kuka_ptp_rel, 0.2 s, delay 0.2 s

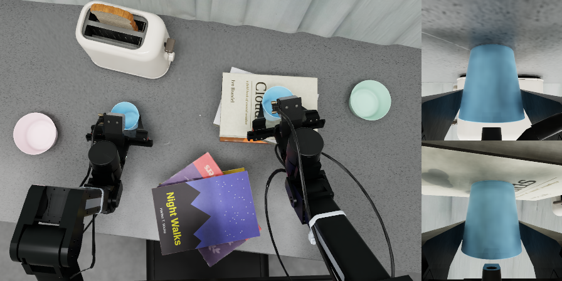R joints 9 102 47 27 0 0, 470 -179 190, 85 13 -52, -16 99 0, 70. L joints -6 132 43 61 0 0, 464 202 55, 86 -10 -51, 11 99 0, 71. Camera 310 -9 961, 10 -2 -99, -1 -100 2

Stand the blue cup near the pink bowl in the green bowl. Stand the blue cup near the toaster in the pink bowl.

R: PTP_REL {A1 -0.13, A2 -2.29, A3 1.14, A4 -3.57, A5 -0.10, A6 -0.06}
R: GRIP(55.8)
L: PTP_REL {A1 0.16, A2 -7.51, A3 -1.01, A4 -6.44, A5 0.13, A6 0.07}
L: GRIP(55.8)
